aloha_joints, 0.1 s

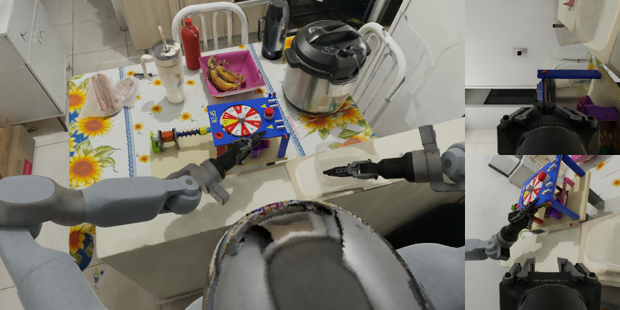R joints -65 -44 -19 119 127 -15 -55, 314 -291 314, 40 76 -52, 17 -61 -77, 38. L joints 163 58 -87 -103 5 14 -33, 495 -172 282, 45 -89 0, 0 1 -100, 8. Camera 4 48 1019, 51 -13 -85, -25 -97 0
[2.841, 1.014, -1.517, -1.805, 0.085, 0.251, -0.582, 0.08, -1.130, -0.766, -0.334, 2.081, 2.208, -0.264, -0.957, 0.38]

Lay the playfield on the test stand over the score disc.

[2.841, 1.014, -1.516, -1.805, 0.085, 0.250, -0.584, 0.00, -1.130, -0.766, -0.334, 2.081, 2.208, -0.264, -0.957, 0.38]
